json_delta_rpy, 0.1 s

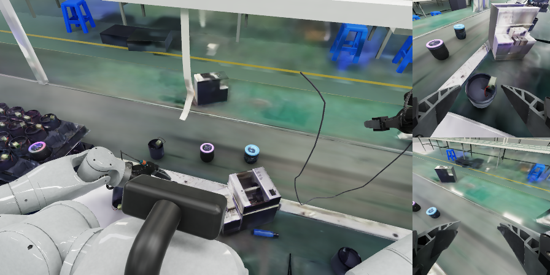R 642 -419 284, 66 39 -64, 51 -86 0, 78. L 354 187 67, 39 -66 -64, -86 -51 0, 79. Camera -87 -88 774, 70 22 -68, 31 -95 0

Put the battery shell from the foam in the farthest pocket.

{"right": {"grip": 1.00}, "left": {"position": {"x": 0.0, "y": -0.5, "z": -1.7}}}
